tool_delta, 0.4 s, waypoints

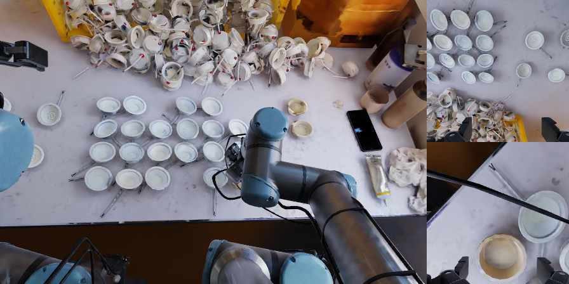R 158 818 301, 0 100 0, -71 0 70, 87. L -321 446 364, -5 88 47, -100 -2 -6, 88. Camera 861, 8 89 45, 100 -8 0

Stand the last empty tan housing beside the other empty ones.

R502498529500500500496
